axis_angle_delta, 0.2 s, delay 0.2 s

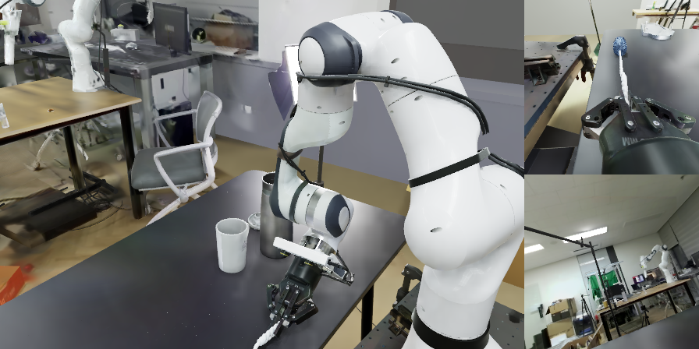R 322 74 31, -12 84 -53, 99 12 -3, 13. Camera -163 629 757, 62 -66 -43, -73 -69 0

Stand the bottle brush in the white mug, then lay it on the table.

position: 0.8 0.4 -0.4; rotation: 0.69 -0.51 -0.51 3.0; gripper: 0.0
